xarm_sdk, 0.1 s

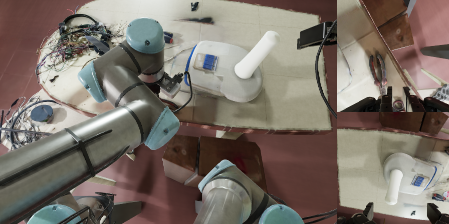R 379 -327 432, 48 0 -88, -3 100 -1, 87. L 390 49 155, 5 3 -100, -79 61 -2, 20. Camera 78 -4 772, 39 0 -92, 0 -100 0
right.set_servo_cartesian([378.5, -326.6, 431.9, -179.2, 28.5, -178.2])
right.set_gripper_position(844)
left.set_servo_cartesian([390.4, 48.8, 155.5, -178.8, 2.8, -127.8])
left.set_gripper_position(198)

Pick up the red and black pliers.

left.set_servo_cartesian([406.0, 15.0, 86.7, -180.2, 0.0, -121.6])
left.set_gripper_position(206)
